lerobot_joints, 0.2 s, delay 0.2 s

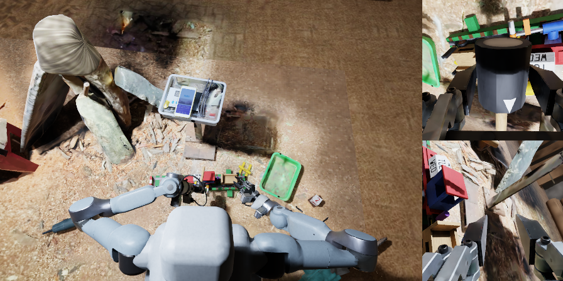R joints -50 13 -46 111 -13 11 28, 350 -152 289, 67 67 -30, 58 -23 78, 32. L joints 30 -37 38 -126 61 -29 58, 308 40 262, 19 -39 -90, 23 91 -34, 50. Camera 25 -30 1568, 40 1 -92, 3 -100 0
{"right_j1.pos": -49.7, "right_j2.pos": 13.1, "right_j3.pos": -45.7, "right_j4.pos": 111.2, "right_j5.pos": -13.2, "right_j6.pos": 11.0, "right_j7.pos": 28.4, "right_grip.pos": 31, "left_j1.pos": 29.9, "left_j2.pos": -37.2, "left_j3.pos": 37.5, "left_j4.pos": -125.7, "left_j5.pos": 60.6, "left_j6.pos": -29.1, "left_j7.pos": 58.3, "left_grip.pos": 49}

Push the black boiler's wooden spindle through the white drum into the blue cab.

{"right_j1.pos": -47.2, "right_j2.pos": 11.3, "right_j3.pos": -44.5, "right_j4.pos": 109.3, "right_j5.pos": -19.6, "right_j6.pos": 15.5, "right_j7.pos": 26.3, "right_grip.pos": 32, "left_j1.pos": 25.5, "left_j2.pos": -42.7, "left_j3.pos": 38.1, "left_j4.pos": -124.3, "left_j5.pos": 59.7, "left_j6.pos": -30.1, "left_j7.pos": 59.0, "left_grip.pos": 8}
